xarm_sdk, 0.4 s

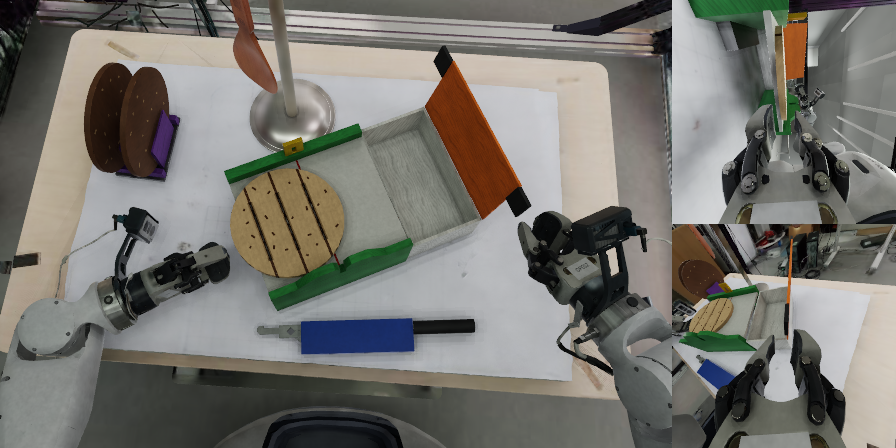R 449 -204 163, 79 53 -30, 47 -85 -24, 21. L 397 221 86, 52 -85 -1, -2 -2 100, 26. Camera 192 37 906, 31 2 -95, 8 -100 0
right.set_servo_cartesian([449.4, -204.0, 163.5, -141.4, -67.1, -7.3])
right.set_gripper_position(144)
left.set_servo_cartesian([396.6, 220.6, 86.5, 90.3, -1.7, 31.4])
left.set_gripper_position(173)

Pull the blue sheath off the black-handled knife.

right.set_servo_cartesian([449.4, -204.0, 163.4, -141.6, -67.2, -7.2])
right.set_gripper_position(151)
left.set_servo_cartesian([356.2, 197.4, 89.1, 93.1, -11.7, 25.9])
left.set_gripper_position(471)
